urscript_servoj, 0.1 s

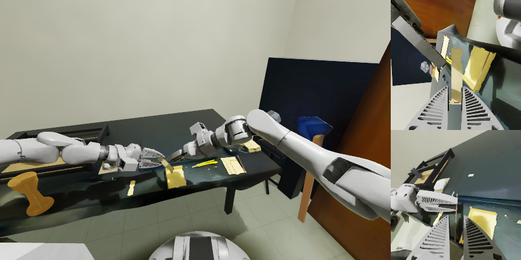R joints -38 -30 -46 -92 94 -57 -16, 329 123 133, 31 73 -61, 57 -66 -49, 29. L joints 14 71 97 -79 22 -40 2, 363 189 106, 50 -71 -50, -33 37 -87, 30. Base. Camera -242 24 578, 89 0 -46, 0 -100 0
servoj([-0.6573, -0.5275, -0.8088, -1.6014, 1.6451, -1.0001, -0.2706]) # right
rq_move(192) # right
servoj([0.2431, 1.2395, 1.6857, -1.3860, 0.3818, -0.7057, 0.0411]) # left
rq_move(192) # left
set_base([0.000, 0.000, 0.0000])

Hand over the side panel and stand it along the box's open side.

servoj([-0.6559, -0.5194, -0.8088, -1.5903, 1.6456, -0.9997, -0.2767]) # right
rq_move(193) # right
servoj([0.2438, 1.2394, 1.6844, -1.3860, 0.3852, -0.7057, 0.0412]) # left
rq_move(206) # left
set_base([0.000, 0.000, 0.0001])
